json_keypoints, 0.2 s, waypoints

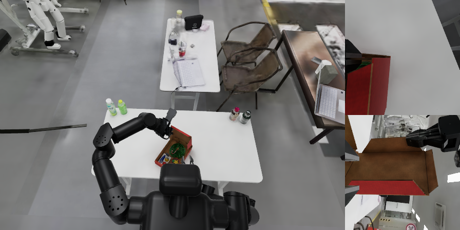R 375 -68 131, 98 15 15, 13 -98 13, 37. L 504 58 229, 31 -16 -94, -44 -90 1, 3. Camera -103 28 1376, 55 1 -84, 3 -100 1
{"right": {"points": [257.8, -86.6, 112.8, 371.2, -40.5, 127.3, 378.8, -96.3, 134.4]}, "left": {"points": [466.2, 77.6, 341.4, 498.6, 47.7, 229.2, 508.5, 68.0, 229.0]}}

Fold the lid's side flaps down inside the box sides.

{"right": {"points": [257.5, -88.0, 112.4, 371.2, -42.6, 126.9, 378.5, -97.6, 134.0]}, "left": {"points": [464.1, 71.0, 342.9, 498.6, 44.8, 230.6, 505.2, 63.7, 230.0]}}
